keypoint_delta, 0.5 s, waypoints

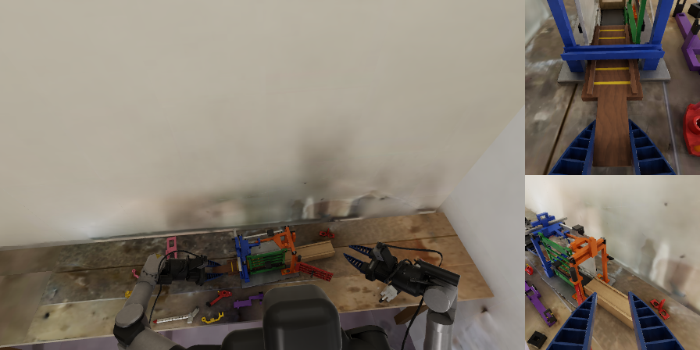R 286 933 420, -73 32 61, 64 0 77, 34. L -225 1174 452, 84 51 17, 20 0 -98, 32. Camera 1203, -2 76 65, 100 3 0

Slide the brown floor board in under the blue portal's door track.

R500500500497500497503500503 L509500502493499531506499468
